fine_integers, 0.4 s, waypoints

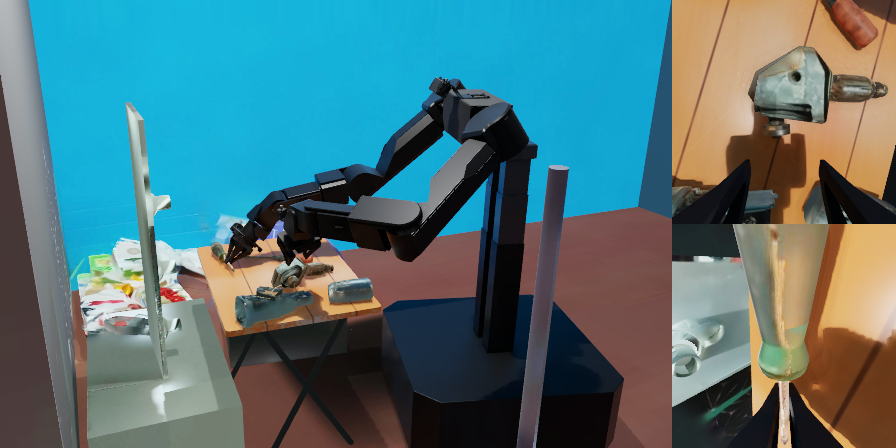R 688 -103 22, 65 25 -72, -67 -25 -70, 7. L 496 103 107, 8 -43 -90, -88 -45 13, 52. Camera 591 1778 817, -11 -93 -34, -99 12 0
68799,-10325,2157,-20070,13977,-5630,688,49648,10297,10714,23823,-14175,4241,5248

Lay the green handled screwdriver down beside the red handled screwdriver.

68825,-9860,2174,-20134,13887,-5560,2004,49645,10302,10701,23825,-14180,4224,5319
